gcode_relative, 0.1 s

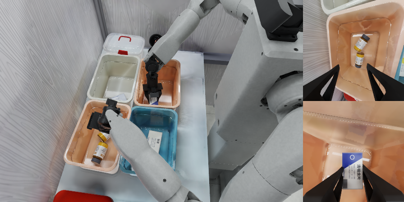R 408 -176 69, -9 43 -90, 98 21 0, 43. L 605 72 213, 36 -24 -90, -92 4 -38, 71. Camera 351 451 1030, 6 -54 -84, -99 -11 0

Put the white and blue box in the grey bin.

T1 G91 G1 X0.4 Y-8.6 Z20.9 A-0.5 B-0.1 C0.0 S40.7
T2 G91 G1 X0.0 Y0.0 Z0.0 A0.0 B0.0 C0.0 S72.0
